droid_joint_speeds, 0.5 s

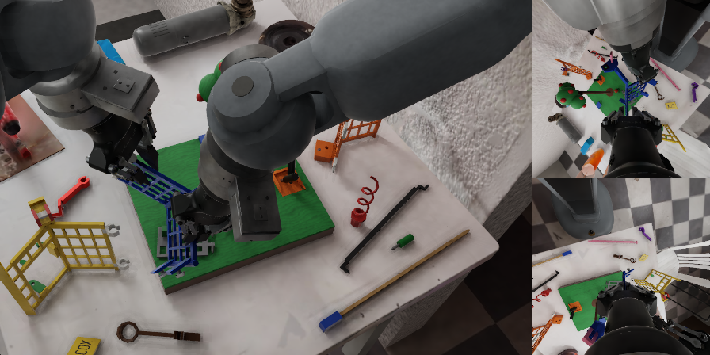R joints 46 82 -89 103 13 -7 -48, 407 98 201, 17 23 -96, 16 95 25, 5. L joints 130 45 -86 -97 -24 -3 61, 491 123 254, 7 -28 -96, -66 71 -25, 22. Camera 66 184 845, 51 -28 -81, -38 -92 8

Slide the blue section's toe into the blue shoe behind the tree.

[0.00, 0.00, 0.00, 0.00, 0.00, 0.00, 0.00, 1.00, 0.01, 0.02, 0.00, -0.04, 0.00, 0.05, -0.03, 0.78]
